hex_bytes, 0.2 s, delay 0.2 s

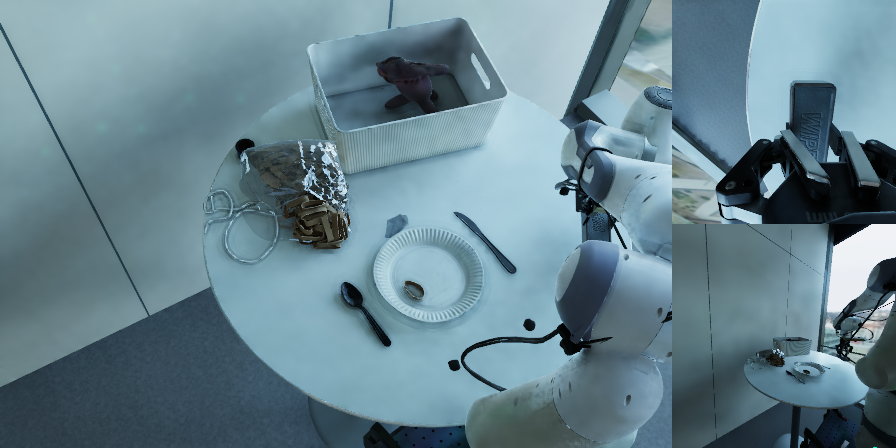R 524 1128 772, -1 100 -1, -98 -1 17, 46. Camera 1206, 0 83 56, 100 0 0

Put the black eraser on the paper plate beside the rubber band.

86096980D7FF7F5705EC8
